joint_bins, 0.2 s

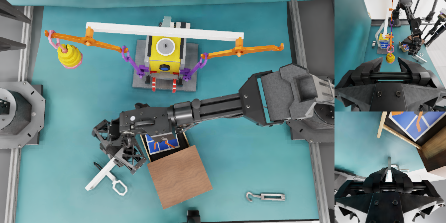R joints 6 46 -33 18 58 134, -135 142 57, -30 30 -91, -70 -72 0, 10. L joints 90 -46 43 120 -95 -92, 114 290 308, -6 -86 -51, -100 6 2, 49. Camera -150 0 778, 20 -1 -98, -2 -100 0

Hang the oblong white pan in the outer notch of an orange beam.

128 127 127 128 129 127 0 128 128 128 128 128 128 202
